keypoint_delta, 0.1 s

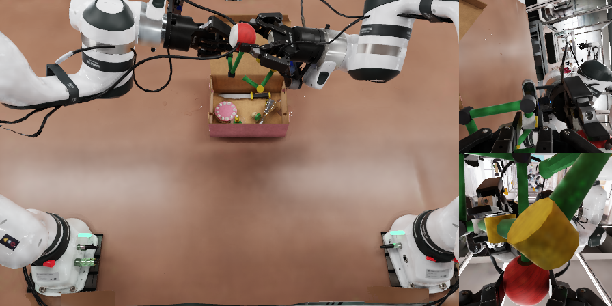R 22 536 477, -95 -30 -8, 8 2 -100, 53. L 14 608 517, 95 30 1, 30 -94 -16, 23. Camera 1020, -1 93 37, 100 1 0

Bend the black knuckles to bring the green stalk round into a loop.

R502499498502502459496500539 L501501495503490501499505502
